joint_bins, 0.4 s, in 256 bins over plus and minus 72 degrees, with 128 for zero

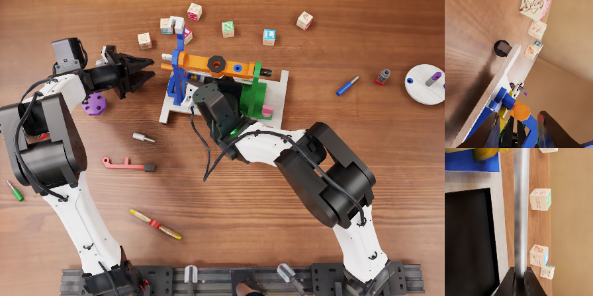R joints 42 128 71 22 40 -61, 471 24 59, 90 -6 -44, 43 -13 89, 7. L joints 14 133 85 -11 68 -55, 502 217 68, 42 -85 -31, 47 -9 88, 30. Camera 37 35 886, 30 0 -95, -1 -100 -1

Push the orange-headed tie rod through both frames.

128 128 128 128 128 128 0 128 128 128 128 128 128 81
